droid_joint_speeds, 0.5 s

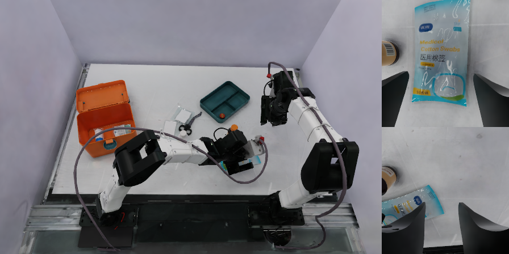R joints 3 89 73 -51 4 6, 332 -298 145, 40 -5 -91, -8 -100 1, 38. L joints -67 118 79 -5 -1 15, 218 -172 62, 31 -65 -69, -95 -23 -20, 85. Camera -185 39 940, 52 -3 -85, -1 -100 3

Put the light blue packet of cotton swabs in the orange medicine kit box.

[0.00, 0.00, 0.00, 0.00, -0.01, -0.01, 0.55, 0.00, 0.00, 0.00, 0.00, 0.00, 0.00, 0.00]
